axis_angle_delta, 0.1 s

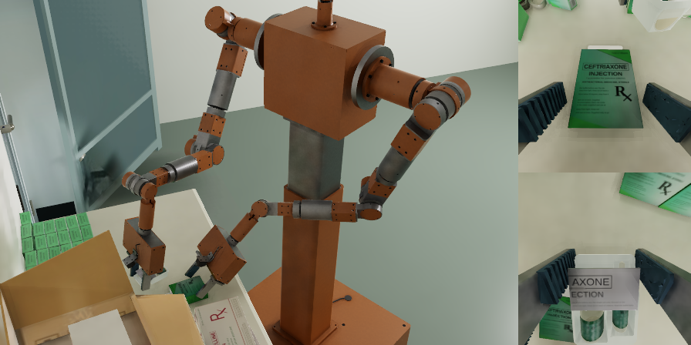R 537 -194 70, 21 -4 -98, -18 -98 0, 60. L 421 -87 41, 67 -25 -70, -36 -93 -1, 82. Base. Camera 1227 918 1303, -60 -56 -56, -68 73 0

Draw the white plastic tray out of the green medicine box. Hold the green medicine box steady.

right position: -0.6 -0.5 0.2; rotation: 0.03 -0.04 1.00 2.2; gripper: 5.7
left position: -0.1 0.0 0.6; gripper: 8.1
base: 0.0 0.0 0.0
